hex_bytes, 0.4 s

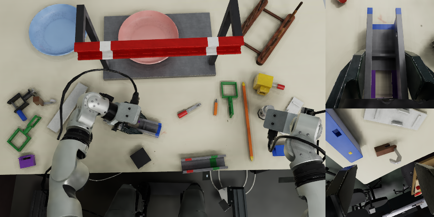R 369 726 159, 40 90 19, 25 -30 92, 67. L -62 805 185, 74 64 -21, -27 0 -96, 38. Camera 830, 0 96 28, 100 0 0

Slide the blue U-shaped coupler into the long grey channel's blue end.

7D16218FB97B6D541A436800800800800800800FFF
